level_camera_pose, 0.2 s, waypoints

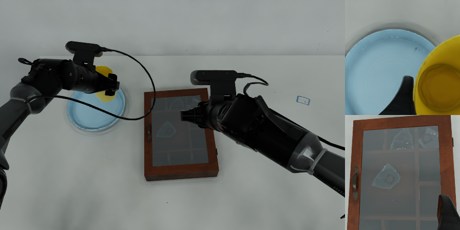R 61 539 306, -11 84 54, 99 10 5, 20. L -219 595 436, 11 86 50, 98 -1 -20, 71. Camera 740, -4 87 49, 100 4 0
R515635327489584554599510505020 L445649359511586550598499480071

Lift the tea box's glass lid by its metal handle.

R508638327492585553600507504020 L440652361508586550599500485066
